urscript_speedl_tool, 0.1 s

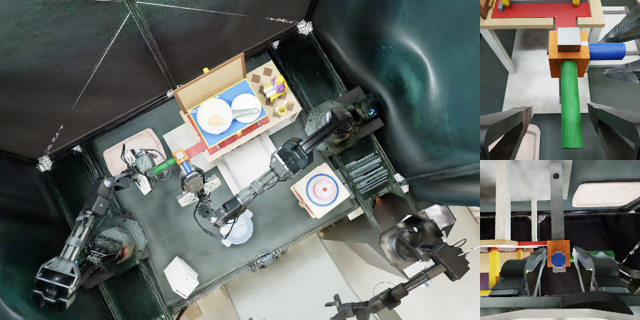R -175 1270 139, -47 41 78, -86 -4 -50, 38. L -269 1261 158, 61 70 36, 49 1 -87, 54. Camera 1459, 0 99 14, 100 0 0

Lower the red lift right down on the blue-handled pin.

speedl(in_tool([-0.007, 0.002, 0.000, 0.00, 0.00, 0.00]), a=5) # right
rq_move(99) # right
speedl(in_tool([0.000, 0.000, 0.000, 0.00, 0.00, 0.00]), a=5) # left
rq_move(34) # left
